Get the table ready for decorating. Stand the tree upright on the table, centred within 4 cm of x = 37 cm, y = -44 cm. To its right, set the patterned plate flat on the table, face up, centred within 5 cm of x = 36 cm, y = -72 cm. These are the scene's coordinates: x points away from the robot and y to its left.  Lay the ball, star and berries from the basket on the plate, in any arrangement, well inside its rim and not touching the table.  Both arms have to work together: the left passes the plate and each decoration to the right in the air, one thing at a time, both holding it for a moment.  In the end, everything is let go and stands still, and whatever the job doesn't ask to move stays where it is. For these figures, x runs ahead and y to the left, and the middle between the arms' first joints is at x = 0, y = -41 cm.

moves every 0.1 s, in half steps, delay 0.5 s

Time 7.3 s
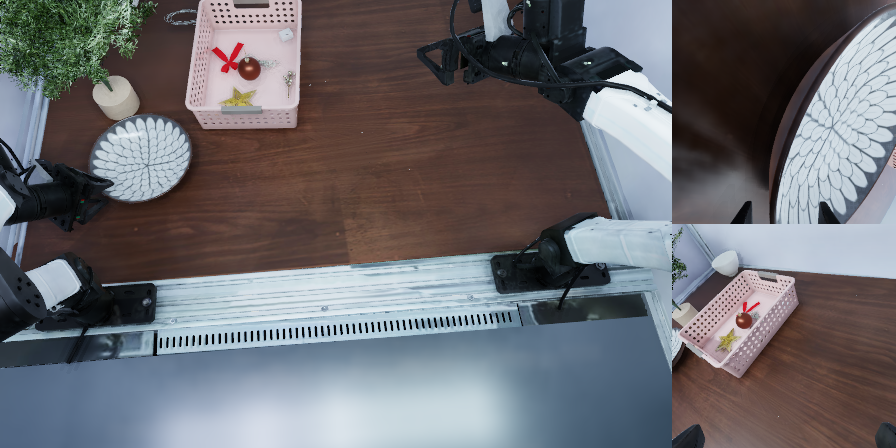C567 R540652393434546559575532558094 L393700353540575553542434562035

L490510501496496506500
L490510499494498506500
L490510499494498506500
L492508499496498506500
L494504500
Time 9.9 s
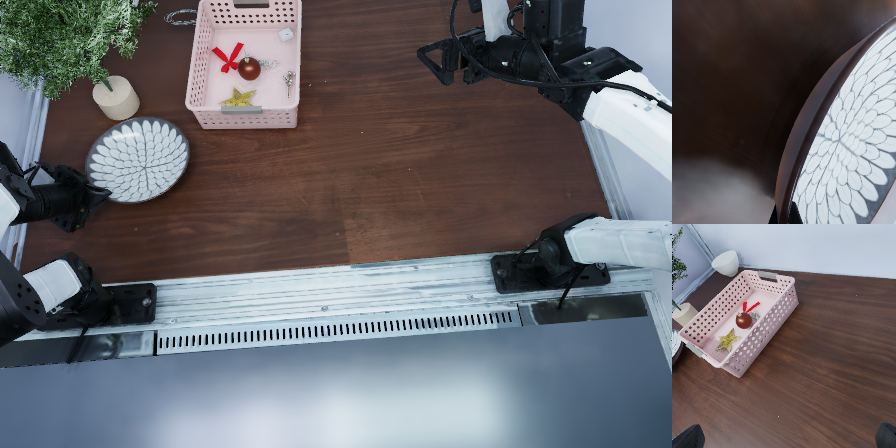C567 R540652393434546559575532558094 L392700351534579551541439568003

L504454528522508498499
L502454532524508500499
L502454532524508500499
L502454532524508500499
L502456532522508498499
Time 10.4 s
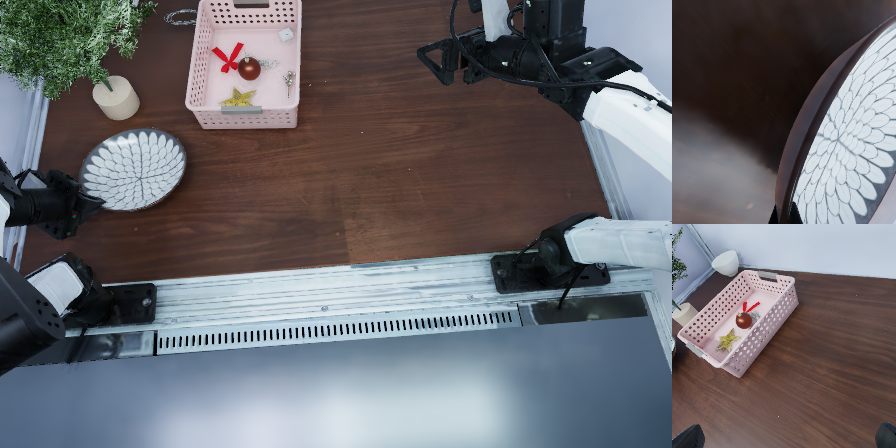C567 R540652393434546559575532558094 L392697346535582545540444572003

L506466526518508497499
L511478517514506493499
L513490509507504491499
L510494505506502494499
L506498504
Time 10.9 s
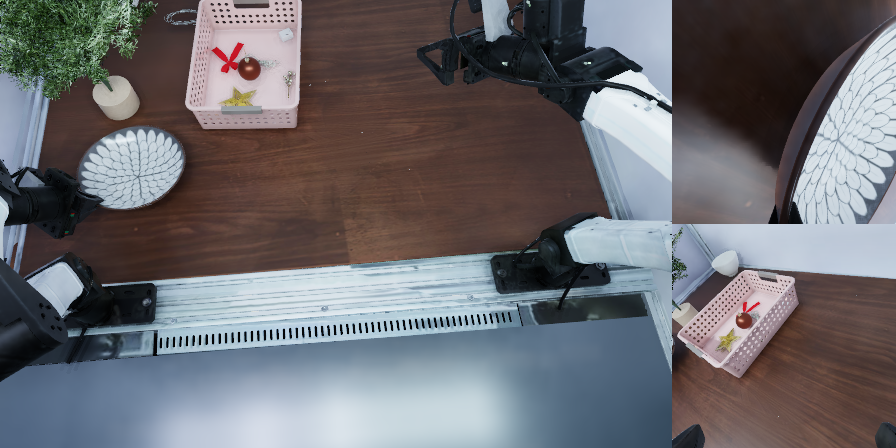C567 R540652393434546559575532558094 L391694347532581548543442569003

L504500502
hold
hold
hold
hold
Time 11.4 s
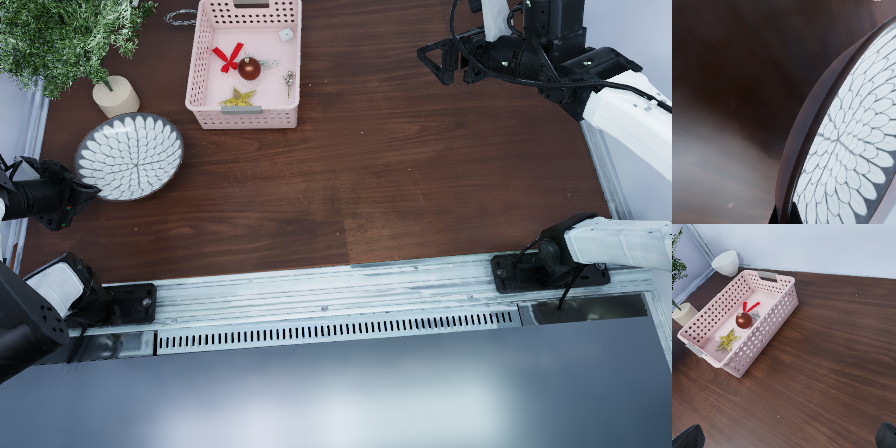C567 R540652393434546559575532558094 L392691349536578552543437565003

L500504500
L500506498
L500506498
L502506496
L502506496
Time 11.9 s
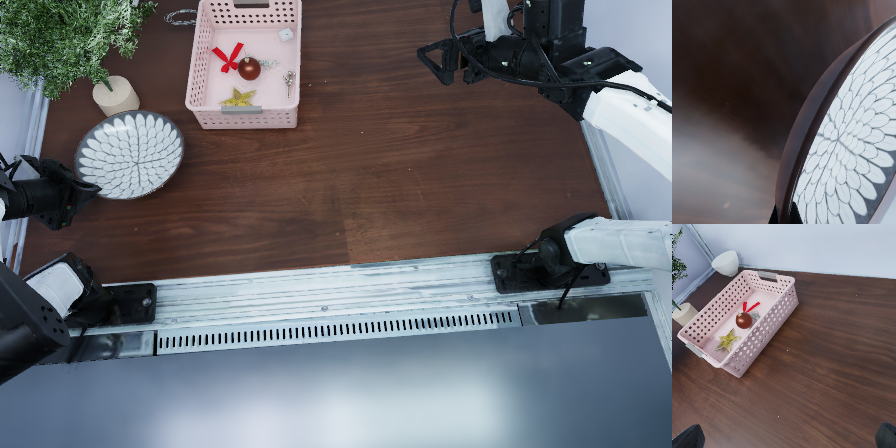C567 R540652393434546559575532558094 L392691350536577553543436564003

R498502496498502500500 L502498494
R495504490496502500500 L503490492
R489510479488506503500 L509470483
R482514465482508503500 L516454471
R474518450474512506500 L525434460
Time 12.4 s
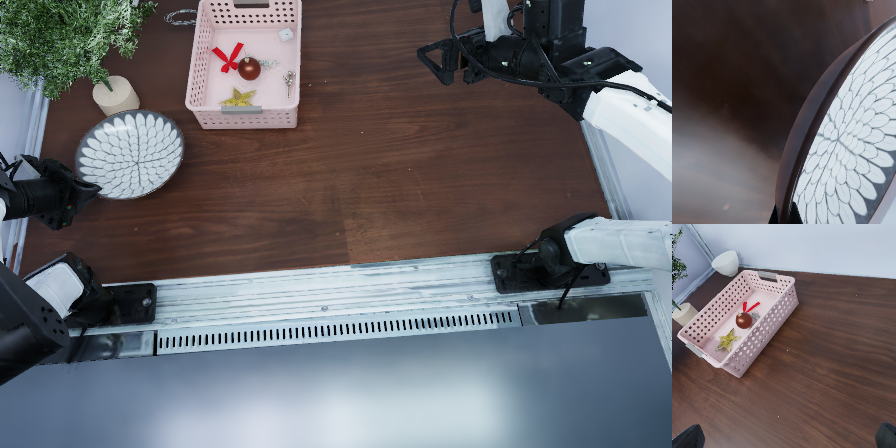C567 R540652393434546559575532558094 L393691349536577553543436564003

R476520442470516508500 L529418454
R478522439466520508500 L539420451494504496499
R480526441464524506500 L551430448492508495499
R482528443462526507491 L569456453489516493499
R482528443462526507491 L581474460487520493499
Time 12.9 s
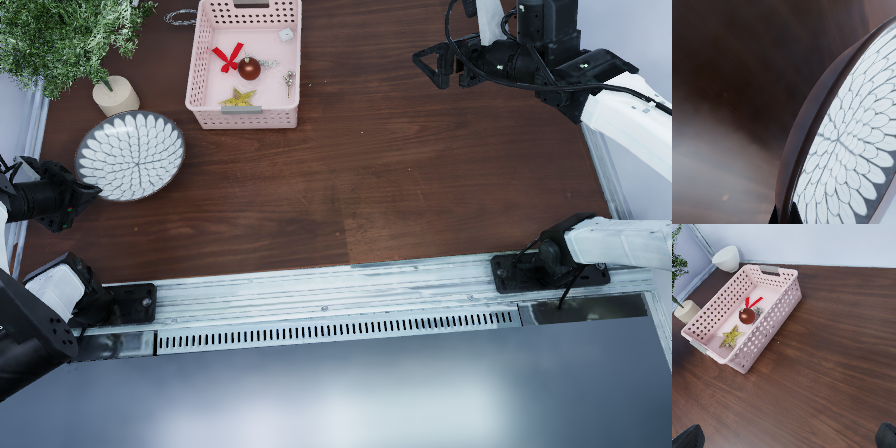C567 R537653389434549557575536556094 L394687347535577554543436563003

R484524445464528506485 L588496474490522495499
R484520445466528506491 L579510489490516501499
R484518445466528508485 L567524507490510505499
R484514447466528508490 L556532528495504508499
R482512449466528508485 L551526549503498510499
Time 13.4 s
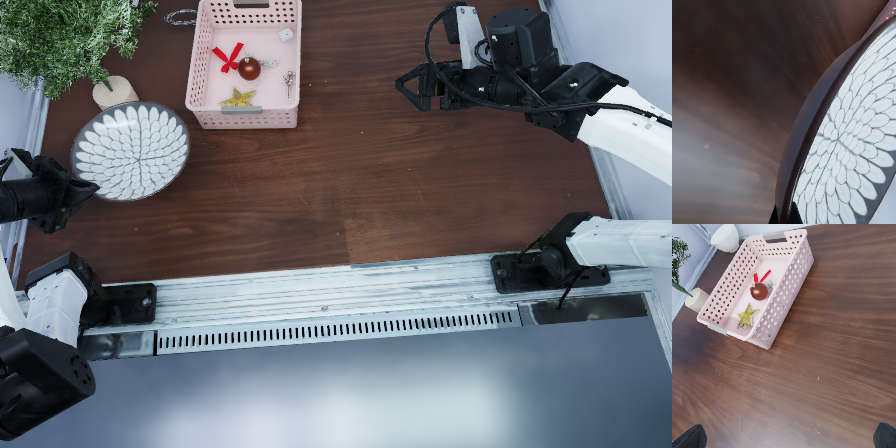C567 R530658377436558550577549541085 L404676341541575552549434557003

R480512449466528508491 L555518564511498509499
R477512451466528508485 L563510572517500507499
R475508452468528508490 L569502575520504505499
R473504454469528510485 L575494577524506504499
R471502454469528510491 L580486579526508502499
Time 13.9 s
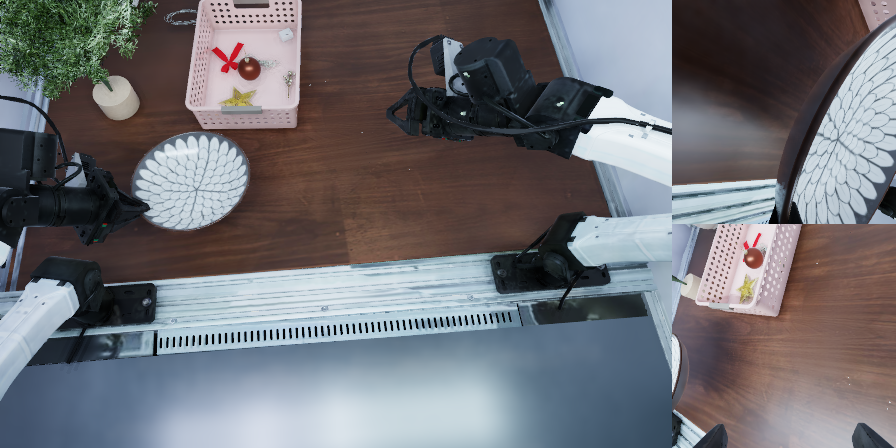C567 R525663364439566544579558522065 L424680334555578531561438549003

R469504454469528510487 L586476578528510500499
R469506456469528510493 L590462580530512496499
R478500471478524507495 L570450579534504494499
R478498477480522507500 L567446578536504492499
R479496483484520507500 L561450568534504492499
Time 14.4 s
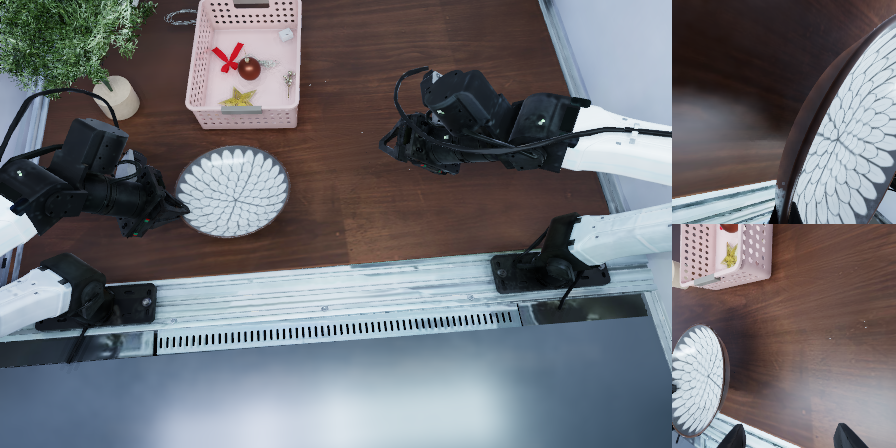C567 R520669353442573535579562501042 L438687336555581518570443544003

R477496482484518507500 L560456562528506494499
R479494485488514507500 L552460559528502496499
R479490491493512509500 L546460557528502494499
R480488493495510508500 L542458555528500494499
R478488494495508508500 L540460555528500494499
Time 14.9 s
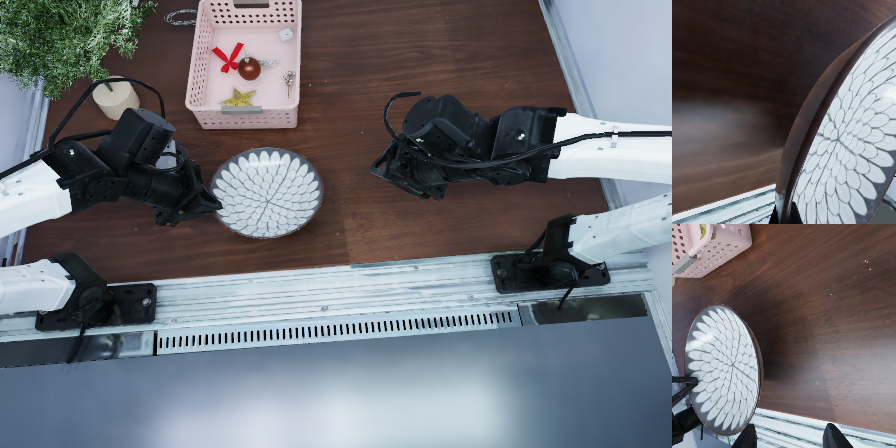C567 R516673345443577529576562482035 L450687340558581513573442535003

R476488496495508508500 L540460553528500494499
R476488496497506508500 L538460552528500494499
R476484496497506508500 L533460550526500494499
R476484496499504510500 L531460550526500494499
R476484496497504510500 L531460550526500494499
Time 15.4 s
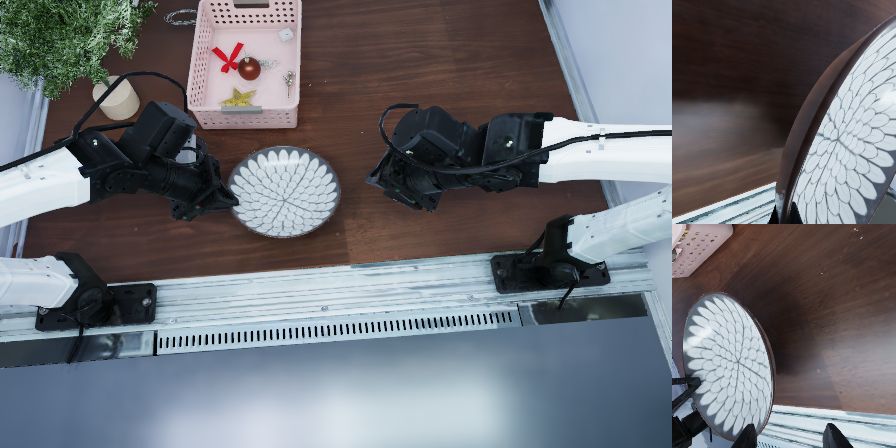C567 R515675342445579526575561473035 L457687341558581509575442531003

R476482498499502510500 L527462548526500494499
R480482497501502508500 L525462546526498494499
R482482497500500506500 L521464547526498494499
R484482497500500506500 L521462545526498494499
R484482497502500506500 L519462547526496492499
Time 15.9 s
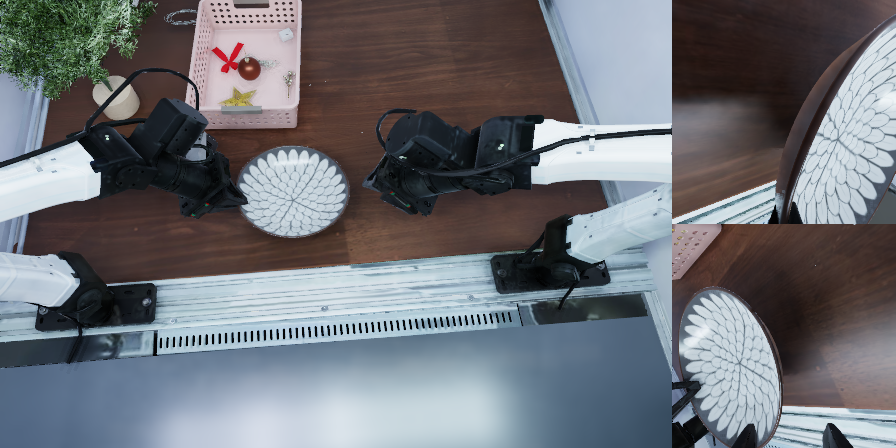C567 R514677342445580525573560468035 L460687341558581508576442529003

R484480497503500508500 L519462547526496492499
R484480499502500506500 L517466545526496494499
R488484503502500506500 L510476535520496497499
R492488505 L504488524514496499499
R498498504 L499500510506498502499
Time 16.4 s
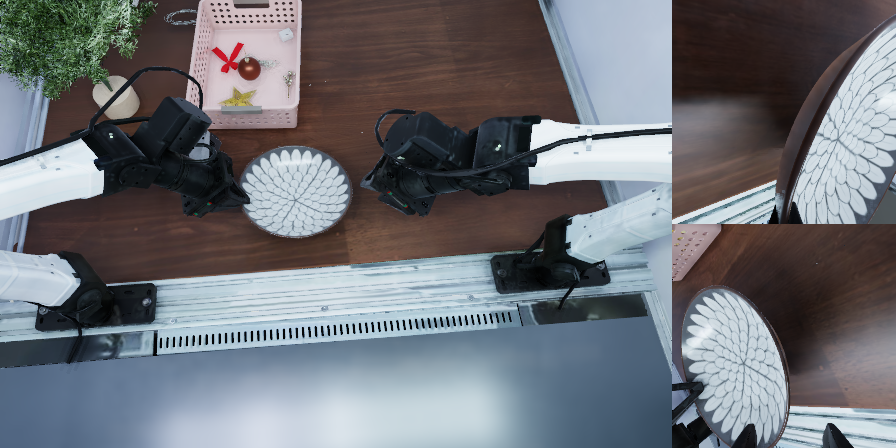C567 R513677341445580525573560467035 L461686341559581507577442528003

L496504502
R502502502 L496504498
L498504496
R502502502 L498504496
L498504496
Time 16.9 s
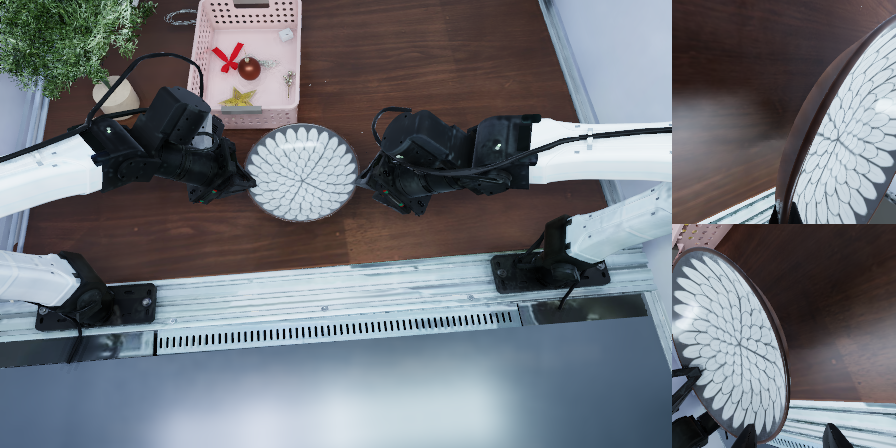C567 R511675341443578525571563467035 L463682347561577517574436522003

L498504496
L498504496
L498504496
L498504496
L498504496
R498506502498500502500 L498504496
R496510502 L498504496
R486520505496500506500 L498504496
R480536507494500506500 L498504496
R477548510492500505500 L498504496
R476548508492498505500 L498504496
R476538506492498505500 L498504496
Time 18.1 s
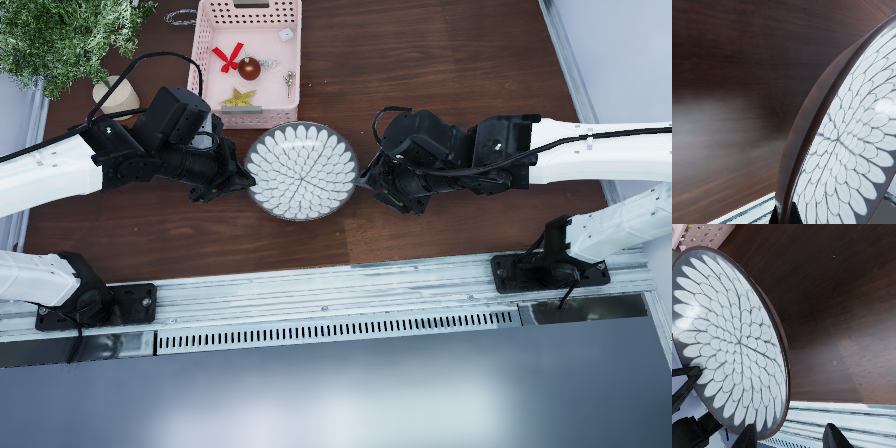C567 R510674341442577526570564468035 L463682347561577517574437521003

R482526501492496507500 L498504496
R484522499494496504500 L498504496
R488524499494498502500 L498504496
R490528499494498500500 L498504496
R494530498494498498500 L498502498
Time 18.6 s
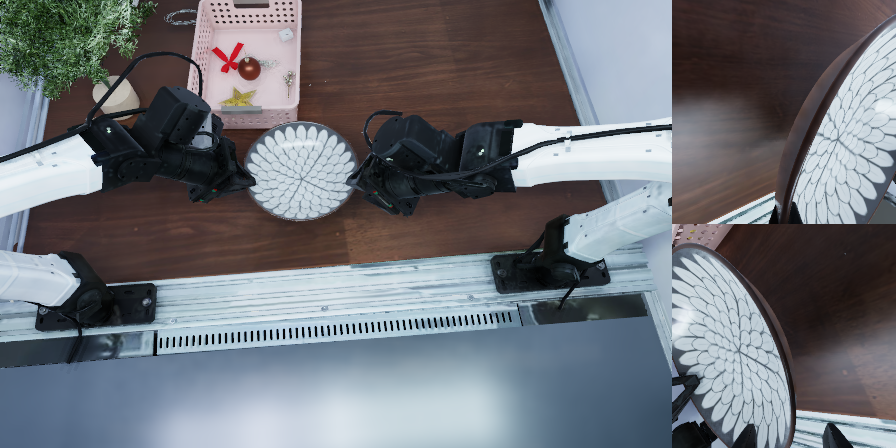C567 R506680343440576526568565467035 L463682347561577517574437521003

R496528498494498498500
R498524498494498498500
R502522496494496498500
R504520496494496498500
R506518496494498498500
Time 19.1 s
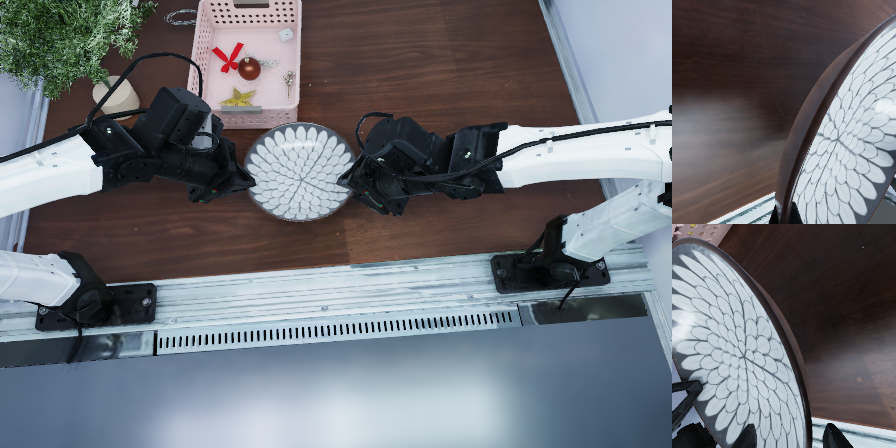C567 R503682344438575525567567467035 L463682347561578517575437522003

R508518495494498498500
R508518495494498496500
R508516495
R504510496
R504506496
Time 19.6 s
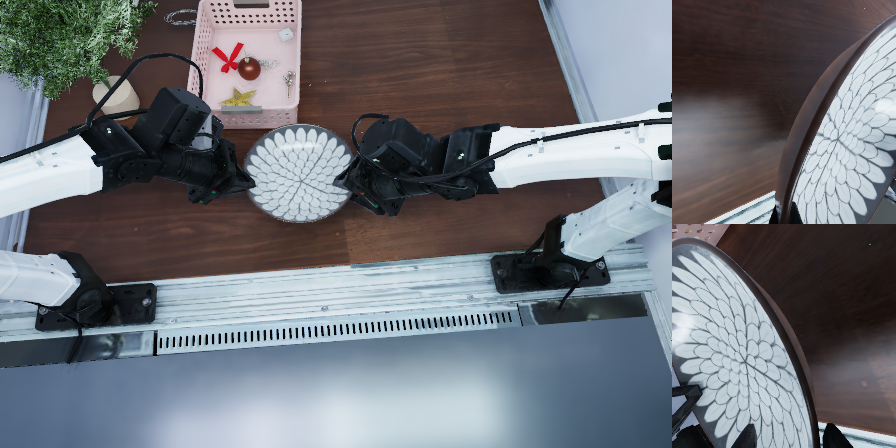C567 R501682345438574525566567466035 L463682347561578516575437522003

R504504498
hold
hold
hold
R502500500502500500465
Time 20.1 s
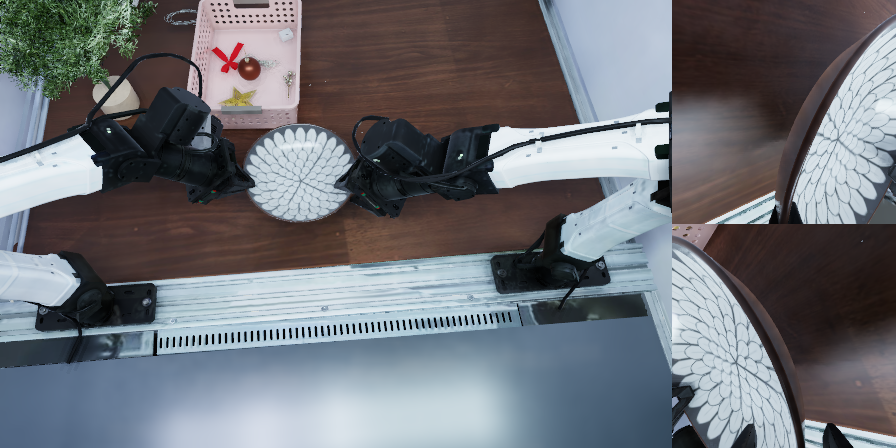C567 R502685344438575523567565465035 L463682347561578517575437522003

R502500500502500500465
R502500500502500500481
R502498504
R502498506498506502500
R502498506498506502500
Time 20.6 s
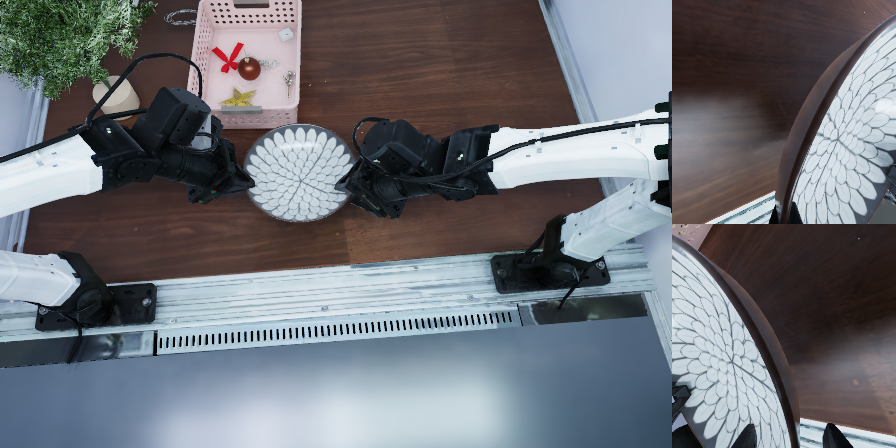C567 R502685344438576522567565465020 L463682347561578517575437522003

R502498506498506502498
R502498504
R502498504
R502498506
R502498504
R502498504 L502498502
R502498504
R502498504 L502498502
R502498504 L502496502
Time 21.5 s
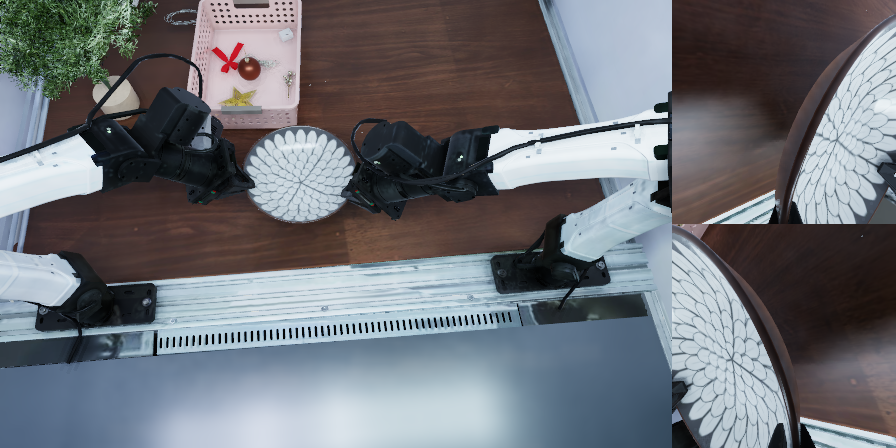C567 R502685343438575521568565468003 L463682347561578516575437522003

R502498504
R500498504
R500498504
R500498504
R500498504 L500498502502498500533
R500498506 L500498502502498500533
R498496506506498500498 L498502498500500502526
R476476498513484507498 L483528485491498511500
R457462493515476515498 L477542480485498515500
R455460489515474515498 L477542480485498515500
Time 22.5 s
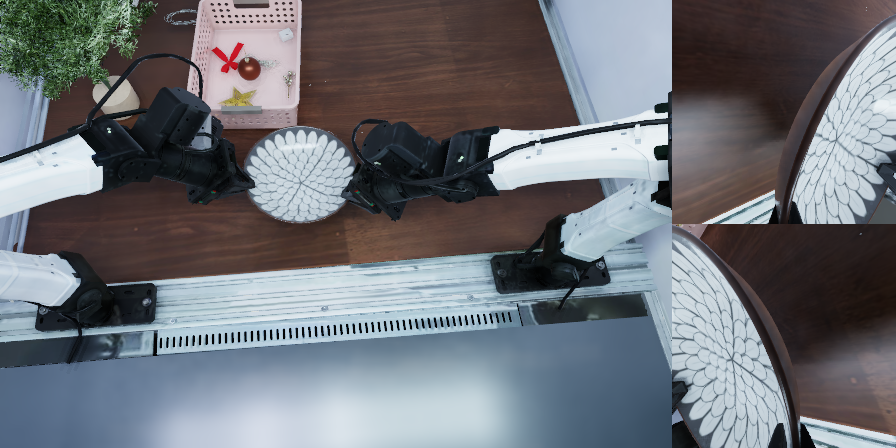C567 R503685343438576521567565464003 L463682347561577517574436522008

R457460491515476515498 L477542480485498515500
R459462493513478513498 L475534482487498513500
R466466496511482513498 L475522484489500511500
R476474502509488509498 L469494486494500506500
R486486501506492506498 L463470488
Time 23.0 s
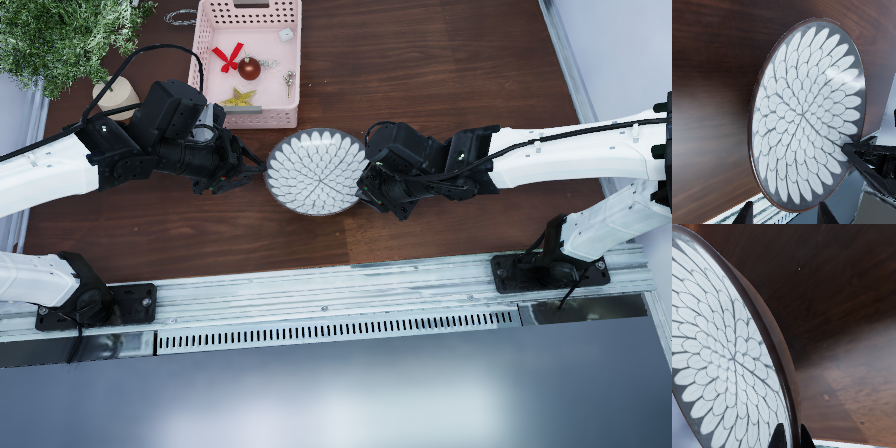C567 R508690345446581524567559455003 L466677349566572521570431518034

L459454493
R502502500 L464444494
R504504500 L476452496
R504504500 L488464495
R504504500 L494476496
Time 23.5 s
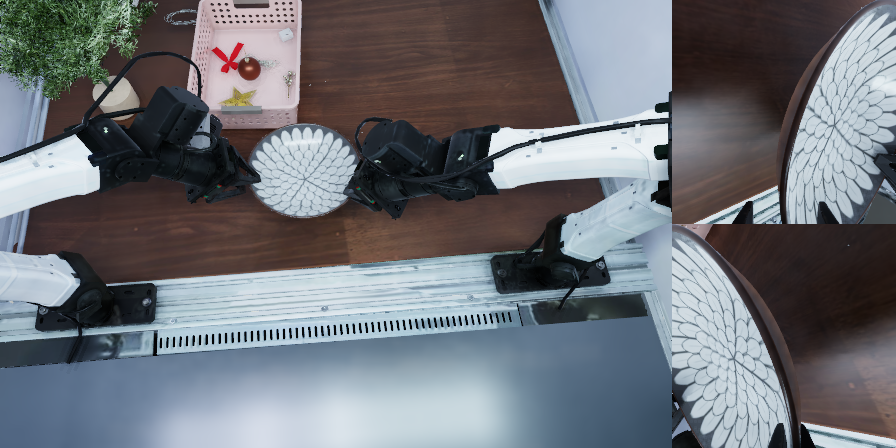C567 R503685344438575523567565465003 L461681346560578516575438523034

R504504500 L500478498
R504504500 L502476504504504496500
R504504500 L504474506504504494500
R504504500 L504472506506504494500
R504504500 L504478506504502494500
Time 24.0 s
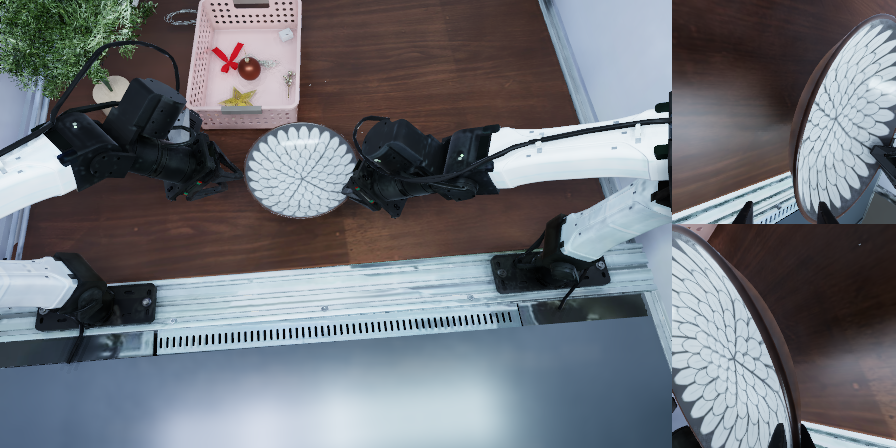C567 R502685344438575523567566466003 L456676345559579517575439524034

R504502500 L502486502
R504504500 L502494500
R504504500
R504504500
R504502500
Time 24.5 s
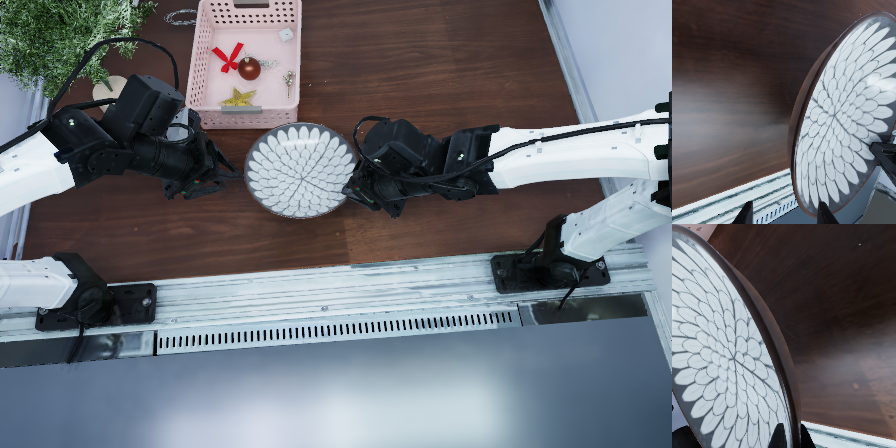C567 R502685344438575523567566466003 L456674345560578517575438523034

R504504500
R504504500
R504504500 L496496500
R502502500 L492492501502500502500
R510504501 L485484509502502506500
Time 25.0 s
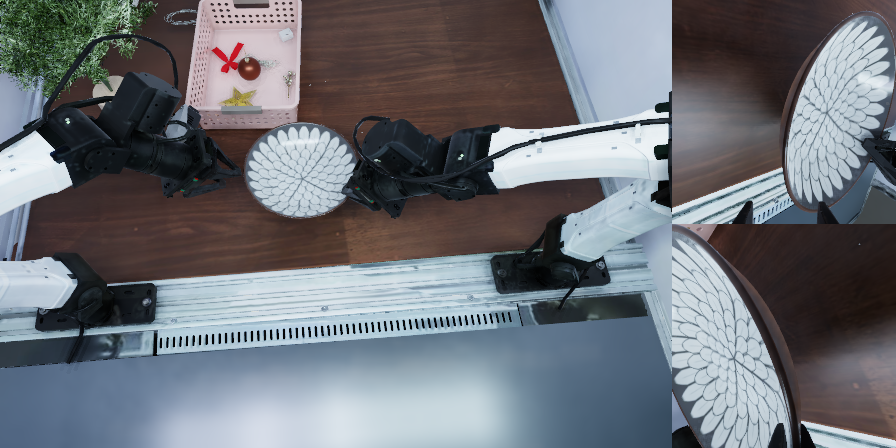C567 R502685344438575523567566466003 L456673345561578517574437522034

R516504503500502498498 L479478515505502510500
R537506510500504498498 L476480534507504518500
R557510516500506498498 L477494542506506526500
R580514525500510498498 L480512554506508532500
R593518534500510496498 L480524560506508536500
R595524538502510494498 L480528561509508538500
R593528536502506494498 L480528565511506537500
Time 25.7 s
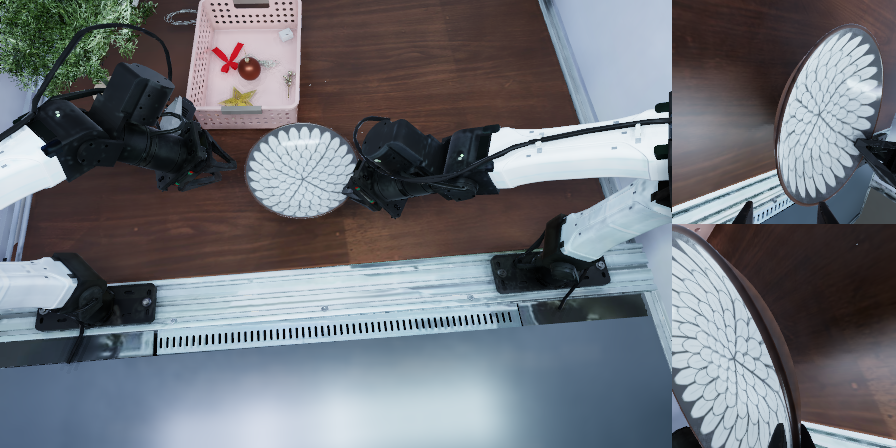C567 R503685344439576523567565466003 L455668348560577519575437520034

R591530534502504494498 L483528567513506537500
R588532532502502494498 L481528569513506537500
R586530532499500492498 L481528569513506539509
R582528532500500494498 L481528569513506539509
R580526533500498494498 L481530569513506539511
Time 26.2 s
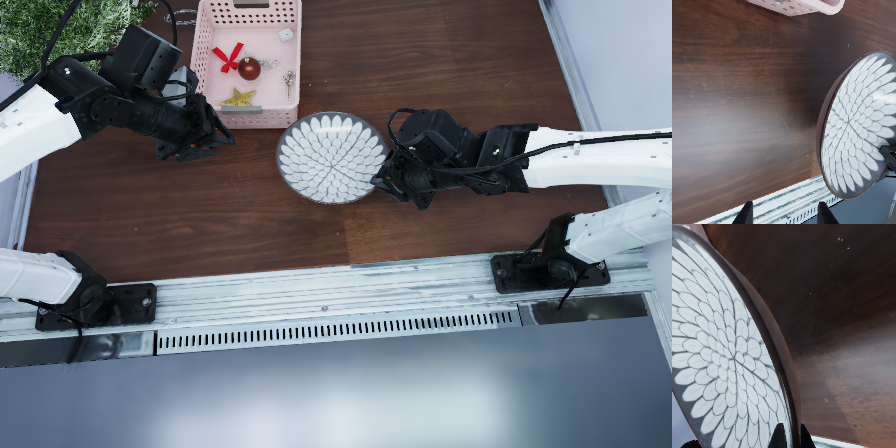C567 R518686351440575529563566459003 L454667359549585520584448513034

R580528529500498494498 L481532569511504539505
R578526527498496494498 L479534570511504539508
R576526525498494494498 L479532570511504539505
R572524525496492494498 L479532568513504539508
R570522523496490496498 L479532570513504539505
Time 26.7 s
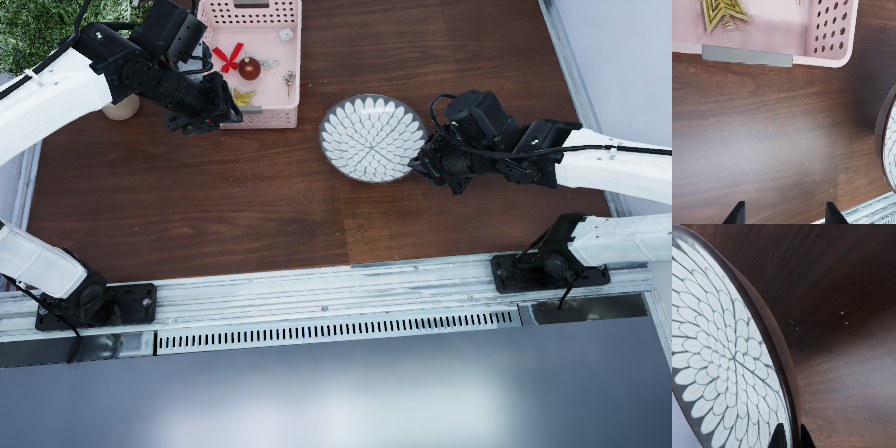C567 R535688361445575536559566453003 L454670372535590525592462506044

R568520521496490498498 L479534570513504541508
R564518522494488498498 L479534570511504541505
R558516524494488500498 L477534570511504541508
R554512526494488502498 L477534568511504541505
R550504533498488506498 L476536566511502537500
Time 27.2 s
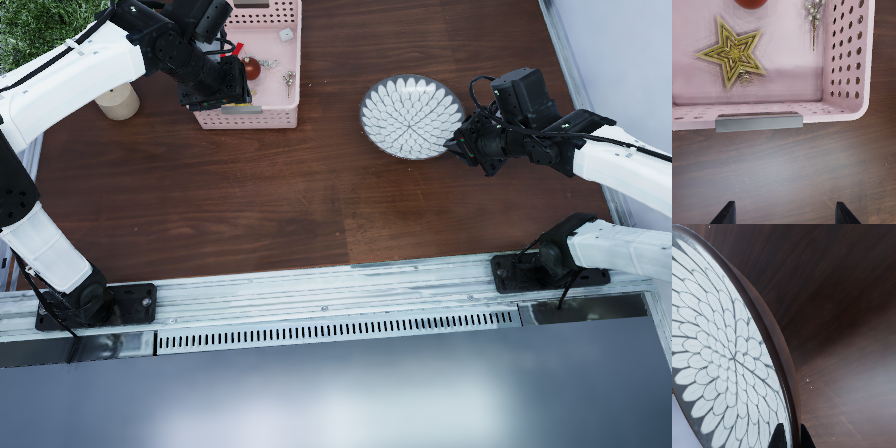C567 R552690372451576542557564449003 L455673385521593531598478500056

R547496539501488508498 L474536566508502534500
R543504539503488510498 L474538566506500528500
R537512538503488510498 L476536566503498522500
R513510521503484512498 L477530546501498518500
R501514518505484512498 L479532542501498516500
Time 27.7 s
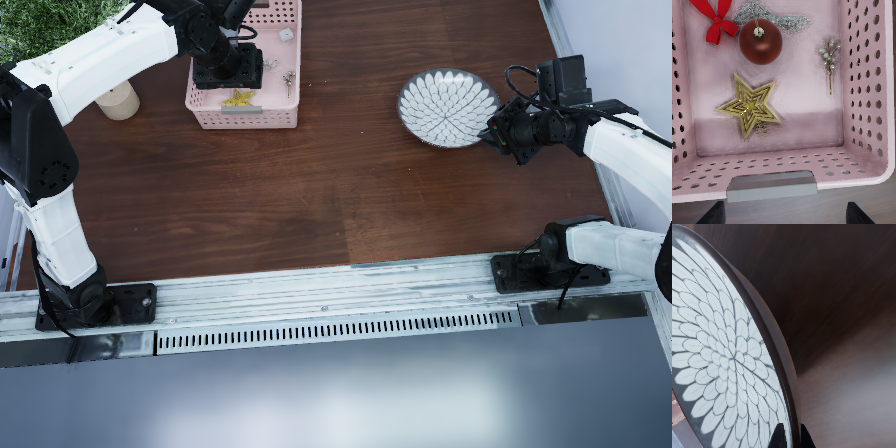C567 R569694379458580543556560442003 L456677398507593537600495494065

R493512519507484514498 L481532537499498514500
R489510519507486516498 L485530537501498512500
R485512513505488516498 L483534537499498512500
R482512505505488516498 L482536527499498512500
R478514500503488516498 L486532527499498510500
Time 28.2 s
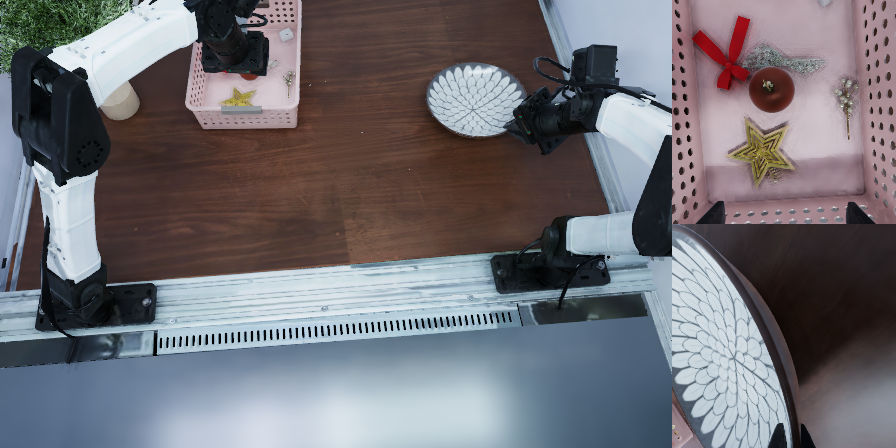C567 R581699385462582543555557439003 L455681408501592539600502493065

R478518494501488516498 L486530523499496510500
R475520488497488516498 L487526521499496510500
R475522482497488516498 L485526517499496510500
R475524480495488516498 L485528515499498510500
R474526478495488516498 L483530515497498510500
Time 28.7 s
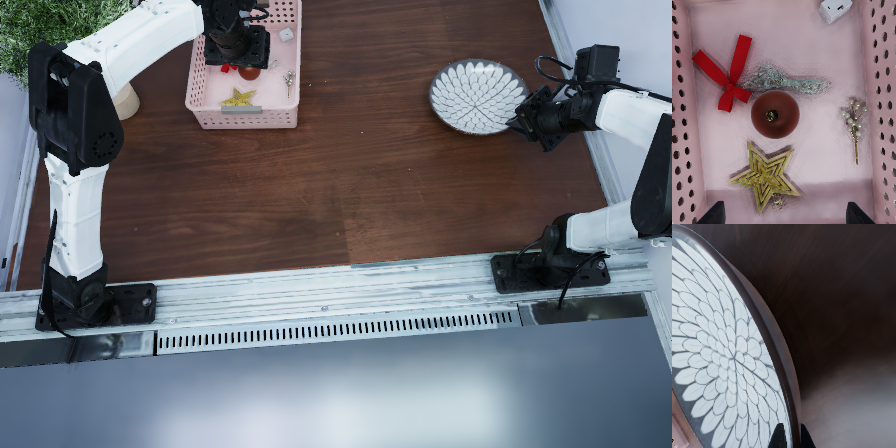C567 R583701390462580545556559442003 L454684415500592540600503493065

R474526476493488517498 L483528513497498510500
R474524474493490517498 L485526509499496508500
R476522472491490515498 L484524501497496508500
R476522470491490515498 L486522499497496508500
R476522470489490515498 L486522499497498508500
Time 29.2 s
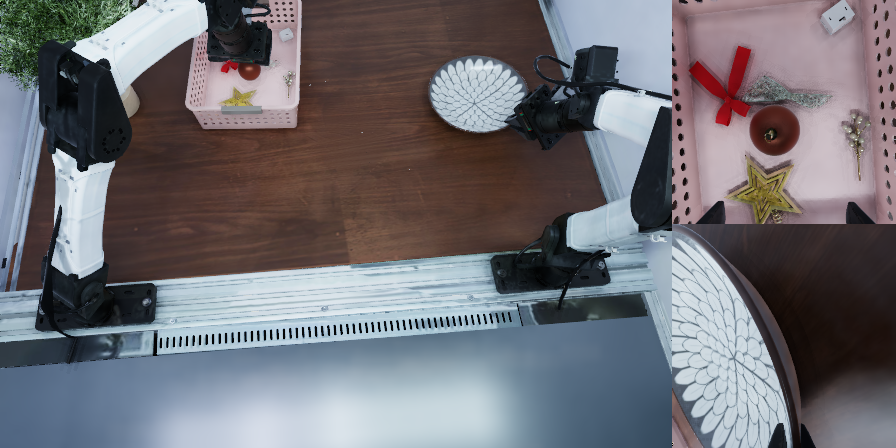C567 R583702391461579547556561444003 L455685418500592540600503493065

R478522469489490515498 L486522499497498508500
R478520471489490515498 L486520499497498508500
R480518473489492511498 L488518499499498508500
R484514475490494507498 L490514497498498506500
R489512479490496505498 L494506498
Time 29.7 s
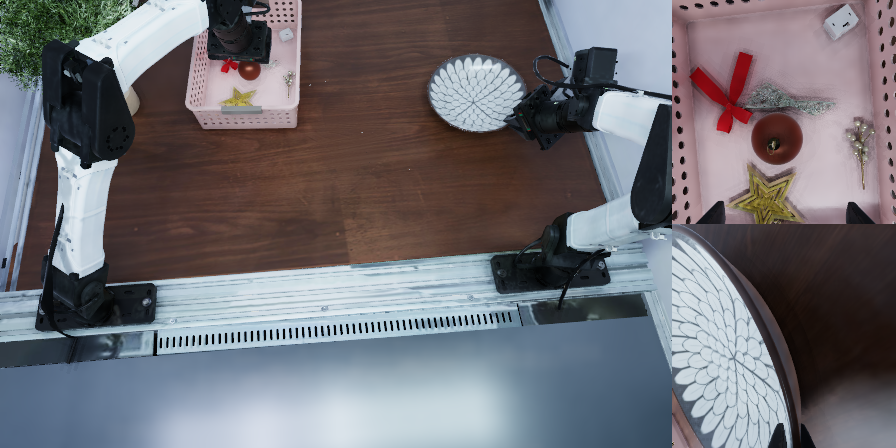C567 R583702392460578548556562445003 L454686419500591540600504493065

R491510481490498503498 L496504496
R493510482490500503498 L498504498
R495508484490500503498 L500504498
R495508484492500503498
R495508486492500503498
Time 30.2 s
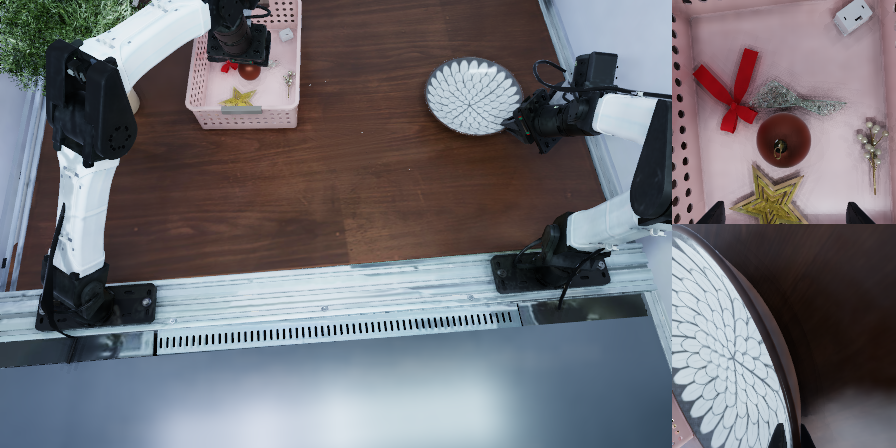C567 R581703390455576547555565447003 L453688420496592540600507494065

R497508486492500501498
R497508488492502501498
R499508490494502500498
R501506492
R502506494
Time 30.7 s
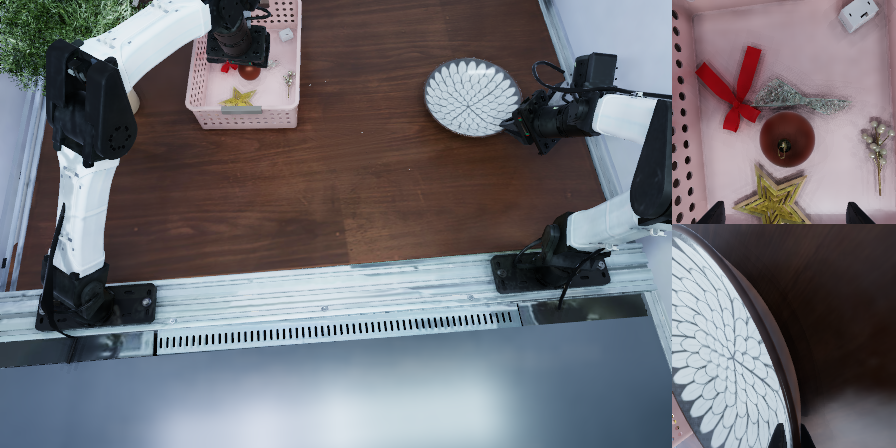C567 R581703390454576546555565447003 L453688419496592539600507494065

R502506494
R502506494
R502506494
R502506494
R504506494
R504506496
R504504498
R504504498
R504504498
R504504498
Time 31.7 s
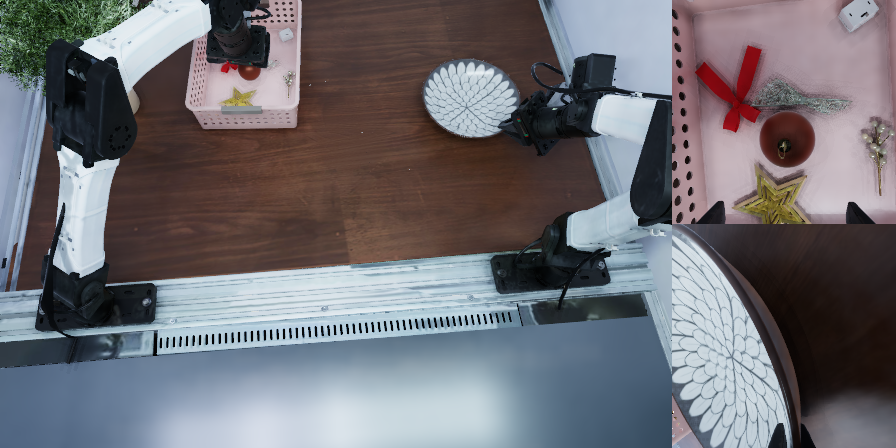C567 R580704389453576545554565446003 L453688419496592539600507494065

R504504498
R504504498
R504504498
R504504498
R504504498
R504504498
R504504498498500498532
R504504498498502498532 L502502502
R504502502500500498526 L501508508
R506484526512500495500 L501512512
R506484528514498495500 L501520520
R508484528514498495500 L502522528
R506484526514498495500 L502526536506500498500
R506484526514498495500 L505526544508500495500
R509480521512498495500 L507528548510502495500
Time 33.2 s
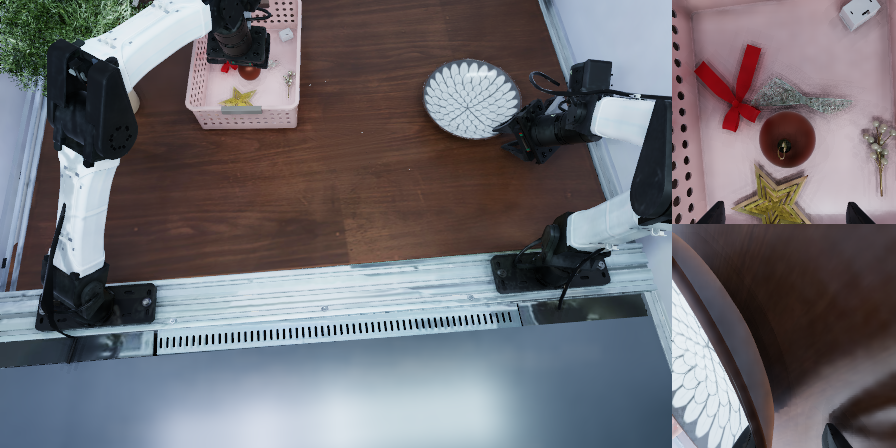C567 R579706385452579539552561441034 L452690419495592538600508494065

R509474517512498497500 L509528547512502493500
R513462507510498499500 L511518543512502493500
R514458495508498501500 L511506537512502493500
R515454489506498504500 L510498529510502493500
R509462489504498504500 L512492525508502493500
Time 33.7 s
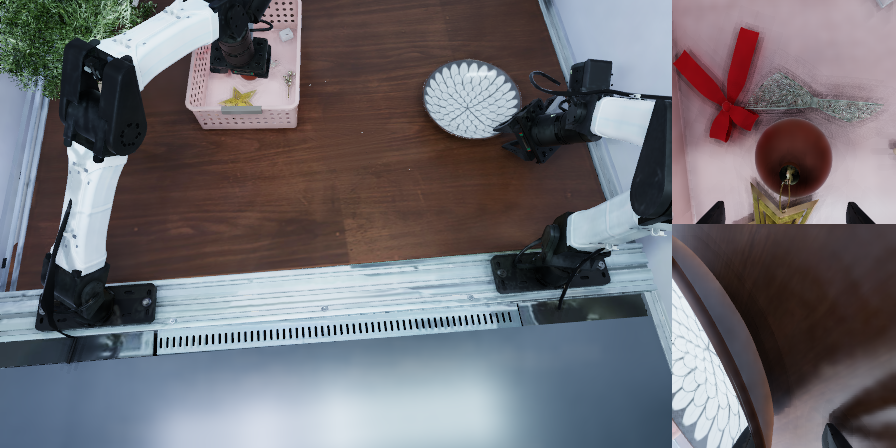C567 R580706385454579540554561441034 L451700422492593535599510495065

R501468488502496506500 L510488523508502493500
R497472486500494506500 L509486521508502495500
R497470486503496508500 L509482519508502495500
R497466490505496508500 L509480519508502495500
R497466490505496508500 L509480519508502495500
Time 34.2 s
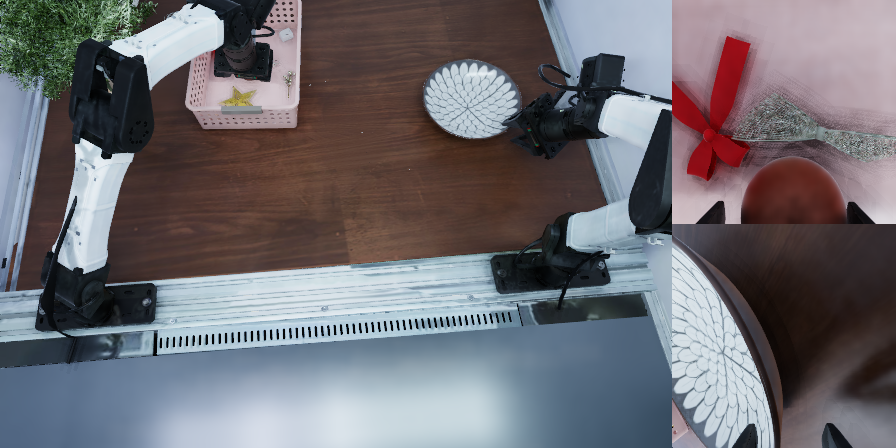C567 R584701386457579544555561443034 L451705425493593536599509495065

R493468492505494510500 L511480521510502495500
R492470495503494510500 L509482517508502495500
R490476497505494510500 L507488512506502496500
R488478497505496510500 L502492506
R486480499505496510500 L500494504
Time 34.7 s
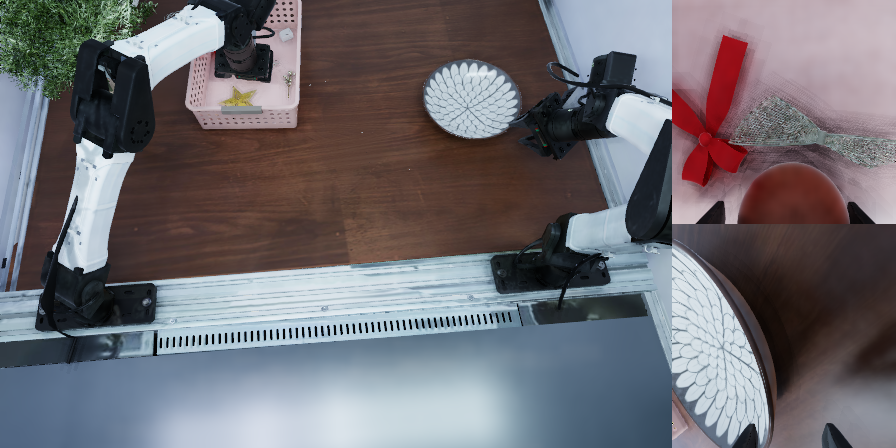C567 R586699384458580543556560443034 L451706425493593536599509495065

R486480499505496510500 L500496500
R486480501505496510500 L500496498
R488482501505496508500 L500496498
R492486503504498506500 L500496498
R496492502 L500498498
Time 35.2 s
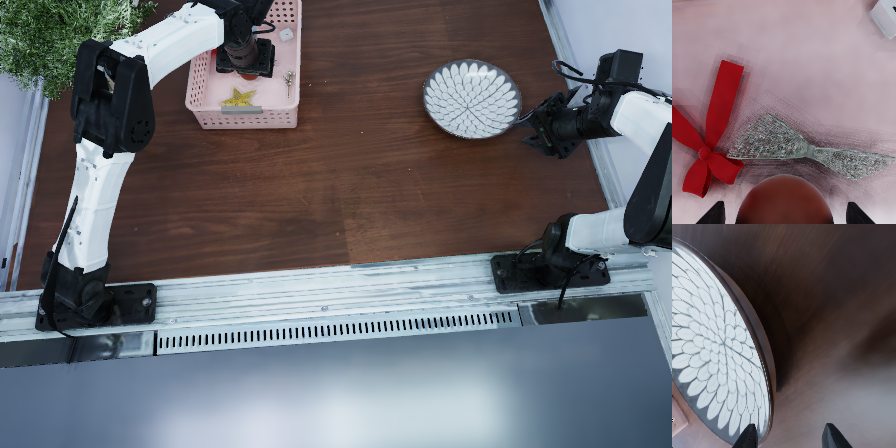C567 R587698383457580542556560443034 L452704428495592539600508494065

L500496498
L500496498
L500498498
hold
hold
